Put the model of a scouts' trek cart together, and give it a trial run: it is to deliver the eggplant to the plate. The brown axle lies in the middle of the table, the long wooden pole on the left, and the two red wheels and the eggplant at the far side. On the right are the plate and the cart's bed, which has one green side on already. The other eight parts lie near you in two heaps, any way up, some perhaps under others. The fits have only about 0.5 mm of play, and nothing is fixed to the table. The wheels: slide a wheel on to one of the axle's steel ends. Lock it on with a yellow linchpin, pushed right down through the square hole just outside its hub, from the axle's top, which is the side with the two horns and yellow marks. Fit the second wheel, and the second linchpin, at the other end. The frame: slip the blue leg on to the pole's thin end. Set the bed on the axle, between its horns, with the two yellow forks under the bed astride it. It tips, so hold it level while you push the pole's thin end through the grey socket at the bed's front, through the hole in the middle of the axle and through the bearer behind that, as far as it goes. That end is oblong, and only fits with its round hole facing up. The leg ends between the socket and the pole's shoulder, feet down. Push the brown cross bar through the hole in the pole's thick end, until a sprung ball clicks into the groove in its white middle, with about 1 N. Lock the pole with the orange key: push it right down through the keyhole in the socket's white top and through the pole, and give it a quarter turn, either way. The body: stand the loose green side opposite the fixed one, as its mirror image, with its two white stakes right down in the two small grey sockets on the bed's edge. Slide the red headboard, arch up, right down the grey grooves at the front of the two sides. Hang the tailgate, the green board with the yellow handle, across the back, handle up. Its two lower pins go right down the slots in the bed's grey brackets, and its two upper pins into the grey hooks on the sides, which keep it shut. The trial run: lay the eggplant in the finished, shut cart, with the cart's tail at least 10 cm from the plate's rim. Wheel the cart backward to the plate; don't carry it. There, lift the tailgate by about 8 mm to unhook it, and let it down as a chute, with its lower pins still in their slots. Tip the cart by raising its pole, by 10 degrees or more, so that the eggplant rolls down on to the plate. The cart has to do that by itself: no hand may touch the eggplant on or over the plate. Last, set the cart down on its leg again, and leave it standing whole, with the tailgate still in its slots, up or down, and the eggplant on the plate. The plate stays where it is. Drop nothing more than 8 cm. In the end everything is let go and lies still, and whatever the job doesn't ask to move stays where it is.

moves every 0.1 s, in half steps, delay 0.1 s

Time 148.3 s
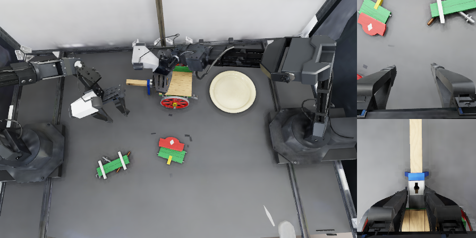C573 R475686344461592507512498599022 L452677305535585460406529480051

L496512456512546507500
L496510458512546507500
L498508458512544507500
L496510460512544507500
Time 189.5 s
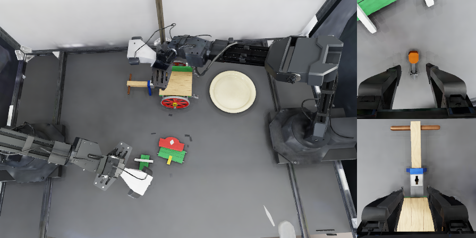C573 R477678343467594508512496599032 L445695271475595517450502413036

L490520504
L490518504
L490518504
L490520506
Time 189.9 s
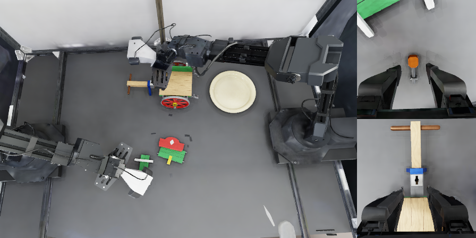C573 R477678343467594508512496599032 L445697271475595517450502413036

L490520506
L490518506
L490520506
L490518508
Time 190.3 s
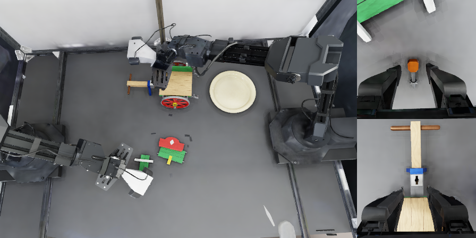C573 R477678343467594508512496599032 L444700271475595517450502414036

L488512505
L490508506
L500500500500500500500
hold
L498498500
hold
L500500500500500500463
